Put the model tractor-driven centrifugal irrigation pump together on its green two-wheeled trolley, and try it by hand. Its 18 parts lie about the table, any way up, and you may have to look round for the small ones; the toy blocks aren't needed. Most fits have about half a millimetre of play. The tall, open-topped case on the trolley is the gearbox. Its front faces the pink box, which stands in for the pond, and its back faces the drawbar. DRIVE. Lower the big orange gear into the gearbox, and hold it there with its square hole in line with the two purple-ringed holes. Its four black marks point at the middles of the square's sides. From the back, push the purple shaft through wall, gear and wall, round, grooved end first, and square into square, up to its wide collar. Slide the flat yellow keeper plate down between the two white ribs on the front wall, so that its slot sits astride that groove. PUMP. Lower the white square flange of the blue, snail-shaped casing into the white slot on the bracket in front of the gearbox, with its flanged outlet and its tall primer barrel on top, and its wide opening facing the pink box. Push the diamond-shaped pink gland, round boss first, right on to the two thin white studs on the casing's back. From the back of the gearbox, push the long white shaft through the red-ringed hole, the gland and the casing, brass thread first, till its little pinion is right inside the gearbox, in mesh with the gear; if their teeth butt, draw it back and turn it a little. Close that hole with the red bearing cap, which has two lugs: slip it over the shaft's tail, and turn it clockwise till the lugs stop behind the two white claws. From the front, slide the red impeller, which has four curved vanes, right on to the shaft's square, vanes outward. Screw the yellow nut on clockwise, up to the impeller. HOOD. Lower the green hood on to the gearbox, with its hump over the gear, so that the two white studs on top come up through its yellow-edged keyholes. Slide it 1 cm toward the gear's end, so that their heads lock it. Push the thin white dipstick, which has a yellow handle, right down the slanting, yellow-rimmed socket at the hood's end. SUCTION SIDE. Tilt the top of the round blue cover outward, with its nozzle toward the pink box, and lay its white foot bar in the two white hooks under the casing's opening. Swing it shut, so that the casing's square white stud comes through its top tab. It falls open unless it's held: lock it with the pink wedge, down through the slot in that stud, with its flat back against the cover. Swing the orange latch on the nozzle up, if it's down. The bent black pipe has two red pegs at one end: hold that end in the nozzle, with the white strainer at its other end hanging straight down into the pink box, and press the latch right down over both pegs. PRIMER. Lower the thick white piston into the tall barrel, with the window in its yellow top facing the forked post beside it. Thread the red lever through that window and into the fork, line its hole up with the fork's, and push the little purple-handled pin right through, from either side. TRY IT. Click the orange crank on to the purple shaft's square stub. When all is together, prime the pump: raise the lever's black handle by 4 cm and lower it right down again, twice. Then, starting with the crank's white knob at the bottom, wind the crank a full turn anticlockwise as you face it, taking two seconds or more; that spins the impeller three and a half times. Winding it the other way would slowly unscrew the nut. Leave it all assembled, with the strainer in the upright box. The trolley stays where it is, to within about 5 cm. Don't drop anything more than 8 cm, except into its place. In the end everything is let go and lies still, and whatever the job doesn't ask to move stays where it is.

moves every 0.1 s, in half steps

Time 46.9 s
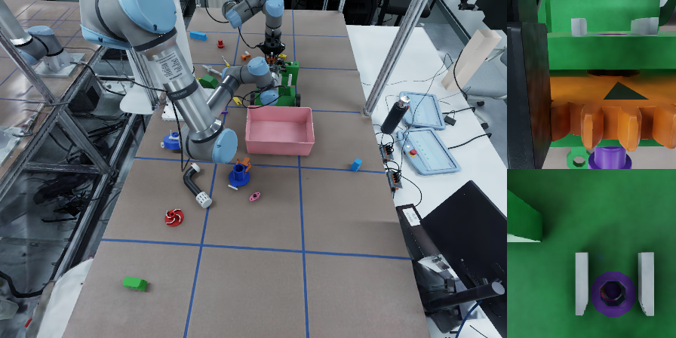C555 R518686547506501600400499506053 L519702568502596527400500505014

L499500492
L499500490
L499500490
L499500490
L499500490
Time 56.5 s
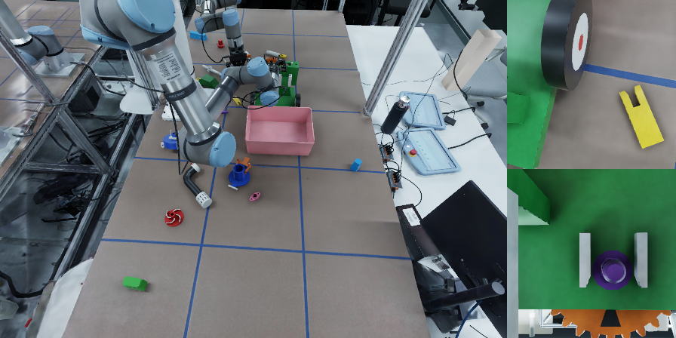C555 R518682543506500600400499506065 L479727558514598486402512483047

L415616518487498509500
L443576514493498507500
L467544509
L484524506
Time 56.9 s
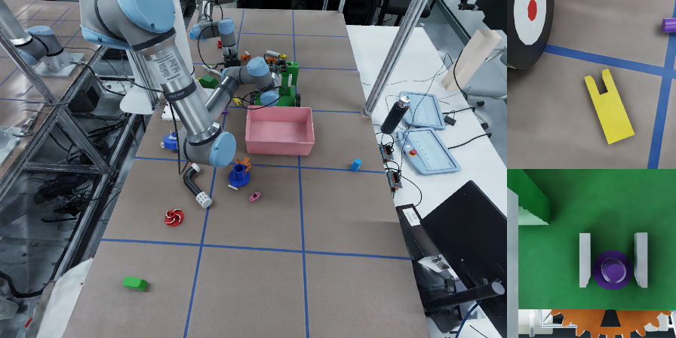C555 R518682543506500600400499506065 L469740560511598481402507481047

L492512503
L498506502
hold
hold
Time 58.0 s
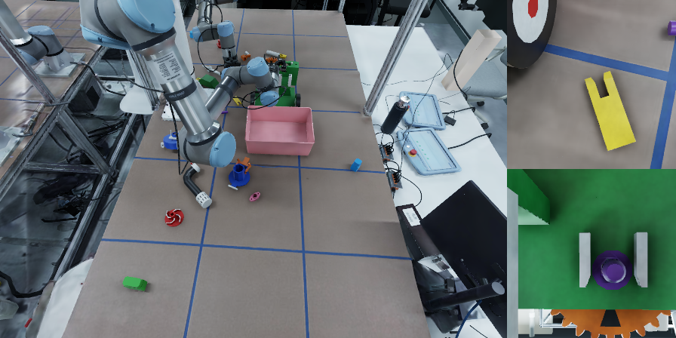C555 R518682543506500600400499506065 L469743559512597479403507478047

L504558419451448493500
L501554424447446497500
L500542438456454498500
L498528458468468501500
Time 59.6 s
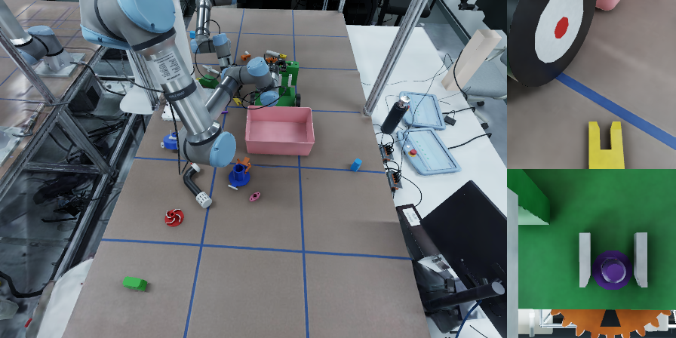C555 R518682543506500600400499506065 L469751547524588458414499450044

hold
L500500500500500500460
L500500500500500500473
L500488500500500500473
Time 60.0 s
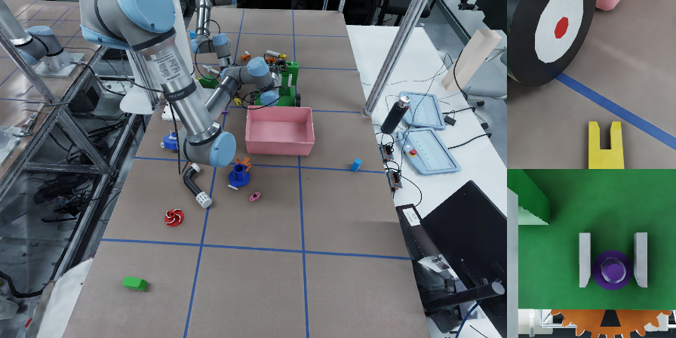C555 R518682543506500600400499506065 L469751547524588458414499450027

L500476500500500500473
L500464500
L500456500
L500452500
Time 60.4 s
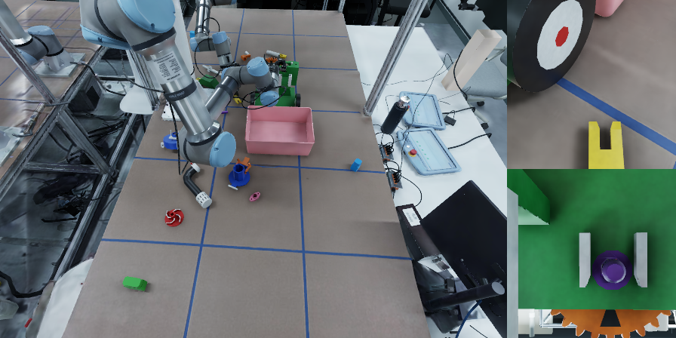C555 R518682543506500600400499506065 L469748547523588458414499450027

L502450500
L502460500
L504460500
L504458502
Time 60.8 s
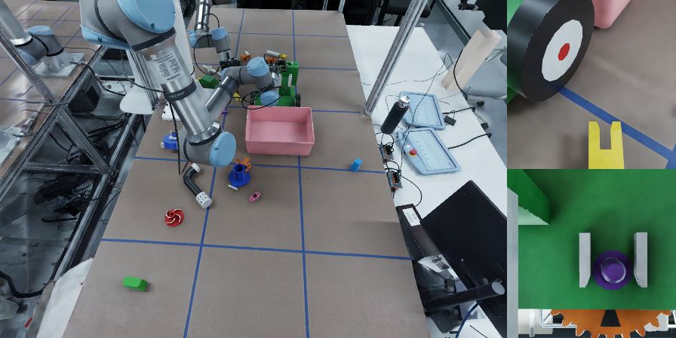C555 R518682543506500600400499506065 L469743547523588458414499450027

L504454502
L502452502
L502450500
L502448500
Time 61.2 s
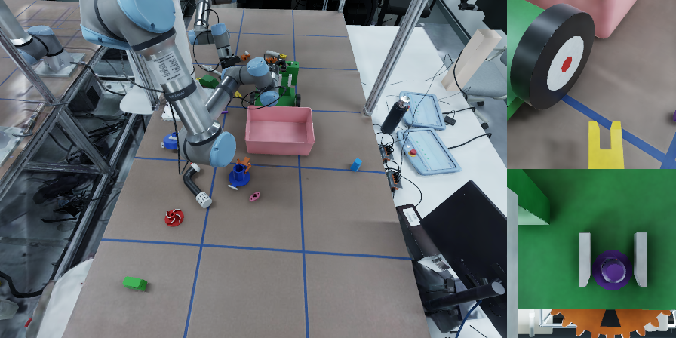C555 R518682543506500600400499506065 L469737547523588458414499450027

L502458500
L502458500
L502458502
L502456502
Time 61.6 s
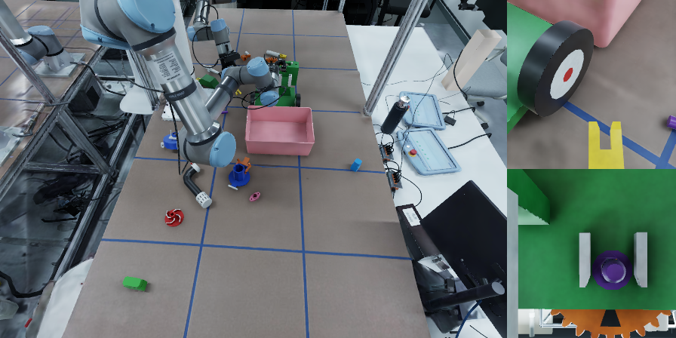C555 R518682543506500600400499506065 L469732547523588458414499450027

L502452502
L502450502
L502448500
L504458500
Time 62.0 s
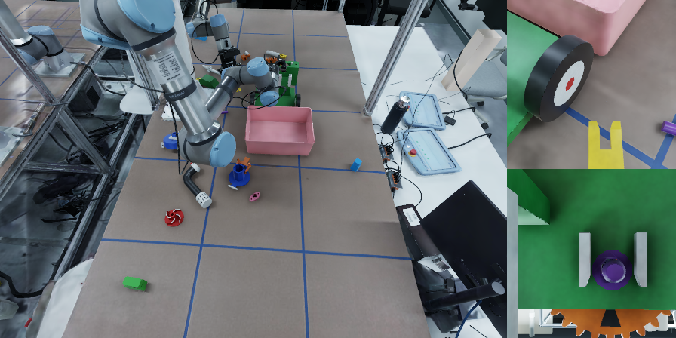C555 R518682543506500600400499506065 L469727547523588458414499450027

L504470500
L504482500
L502490500
L502494500
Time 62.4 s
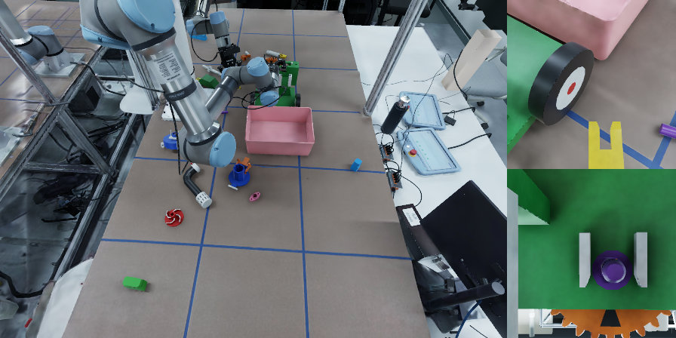C555 R518682543506500600400499506065 L469724547523588458414499450027

L502496500
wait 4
R498498500
R492490503502494500500
R483478508504486498500
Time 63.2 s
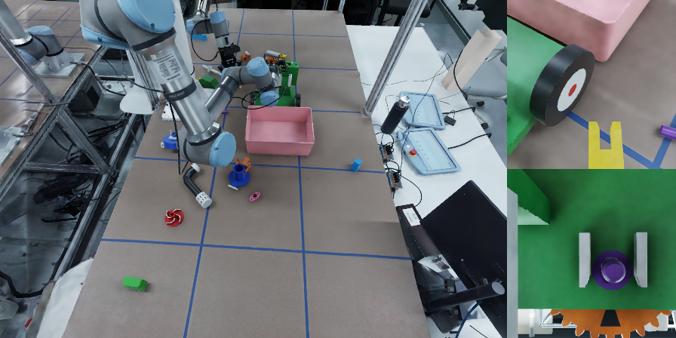C555 R518682543505500600400499505065 L469724547524588458414499450027

R469464513506474495500
R457450514507462493500
R447440515505452489500
R438436508505444485500
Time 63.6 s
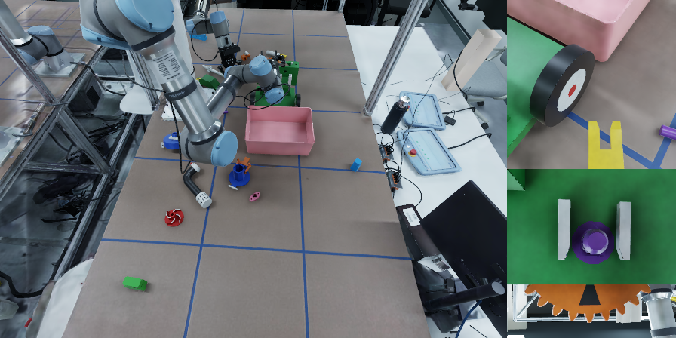C555 R513677544491498600400502491065 L469724547524588458414499450027

R432436499500436480500
R428440485497430472500
R431450470491426467500
R439466454486424459500
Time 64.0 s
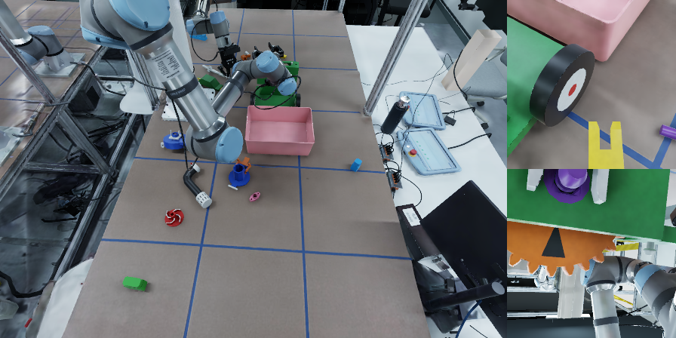C555 R504669543463500593408511464065 L469724547524588458414499450027

R454482438479424450500
R474500422472428442500
R502516411468432435500
R533530402463438429500
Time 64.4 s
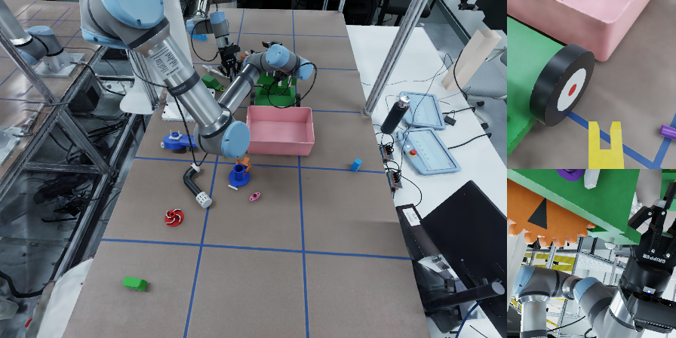C555 R500668535439520577428525436065 L469724547524588458414499450027

R565540399458446424500
R595542398458456420500
R621540402458464418500
R642534406458472418500
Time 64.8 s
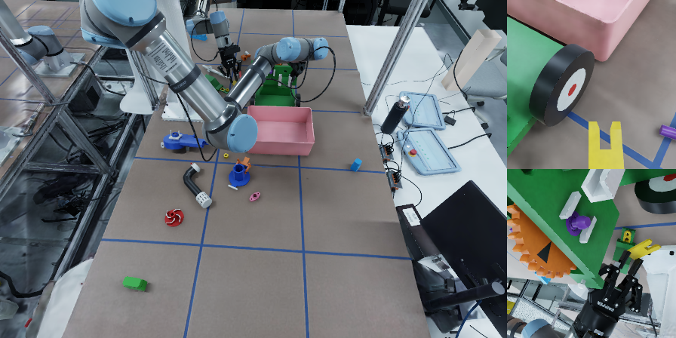C555 R506673524435548559450531419065 L469724547524588458414499450027

R657524415462480421500
R661512424465488425500
R656502435471492432500
R641494446476496440500
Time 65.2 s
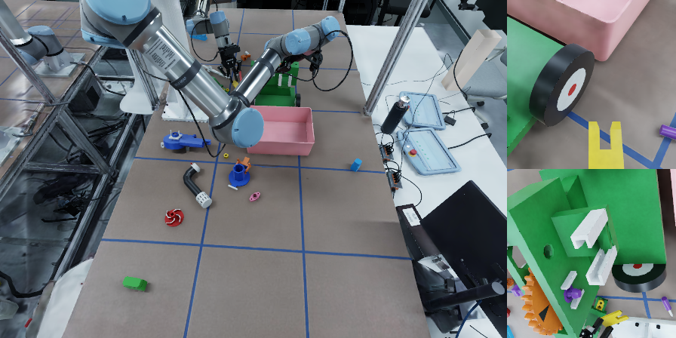C555 R527676513453577543468531410065 L469724547524588458414499450027

R620488456481498452500
R589488469486500463500
R560490480492500477500
R535492491495500486500
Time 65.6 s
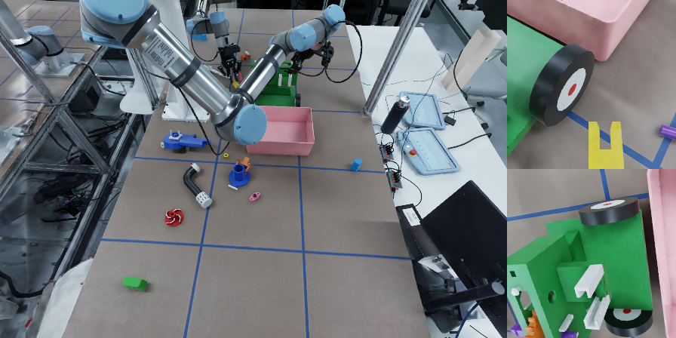C555 R538675508467586538474530408065 L469724547524588458414499450027

R520496496497500492500
R510496499
R506498501
R504498502
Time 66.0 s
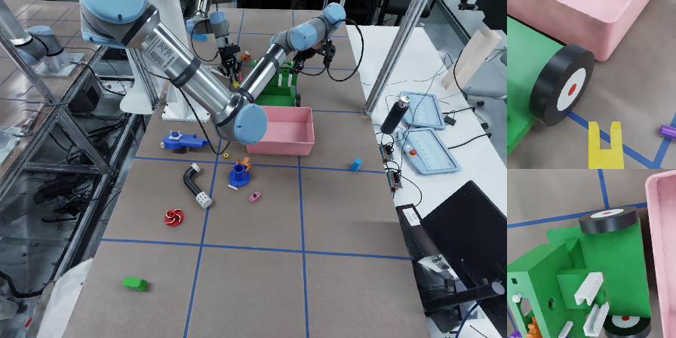C555 R540675508469587537475530408065 L469724547524588458414499450027

hold
hold
R497502494500498496500
R492510481501490486500
R484520459499478470500
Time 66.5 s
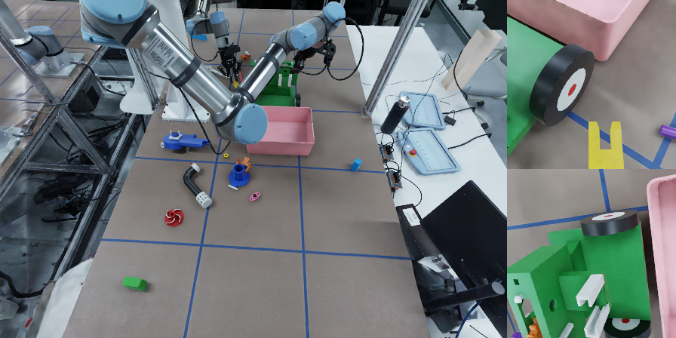C555 R540675507471588537477531408065 L469724547524588458414499450027

R476530438499466450500
R468530421499454430500
R463514411502446411500
R459482408504442395500
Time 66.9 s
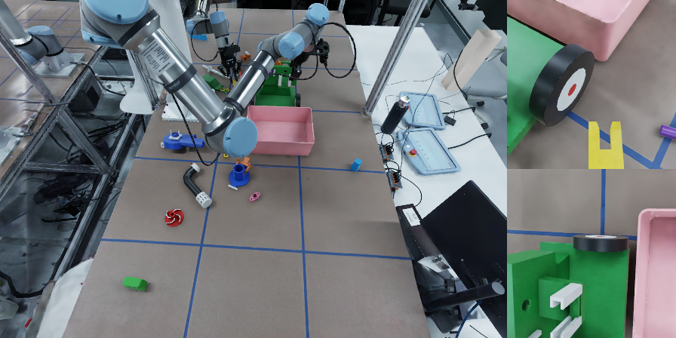C555 R538678498489594533502533406065 L469724547524588458414499450027

R453438412507442383500
R446388419510446376500
R437340426514452374500
R425298433518460378500
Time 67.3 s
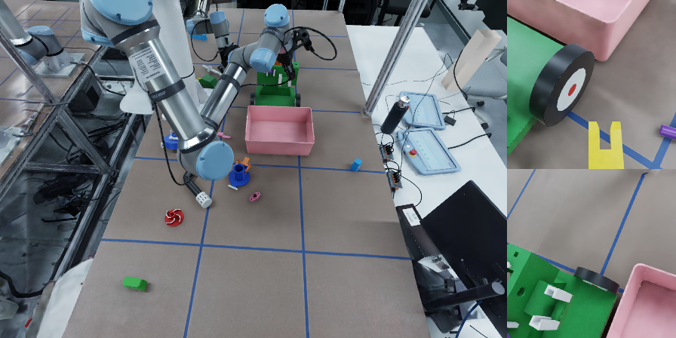C555 R532667488528588538539526412065 L469724547524588458414499450027

R418272438519468386500
R414268444520476400500
R419288452520484418500
R432332462516490440500
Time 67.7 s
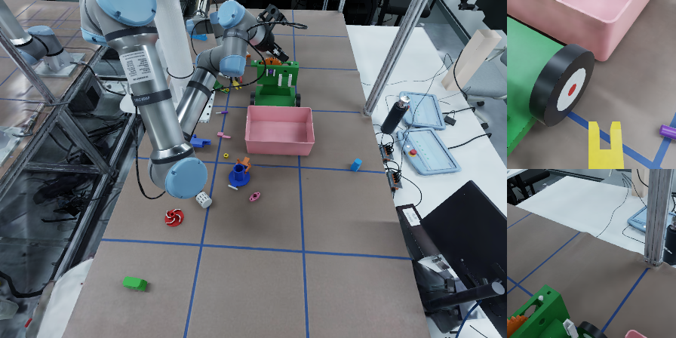C555 R523641481558565550557512419065 L469724547524588458414499450027

R451388475512494463500
R470434483506496479500
R483468492503498490500
R489486495
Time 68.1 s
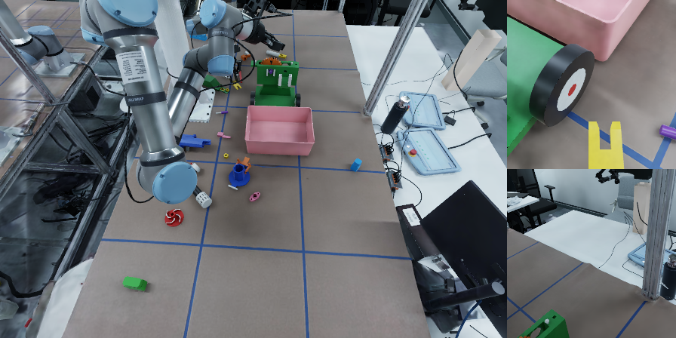C555 R519630479564555553560507420065 L469724547524588458414499450027

R494496499
R494500499
R496502500
R496502500
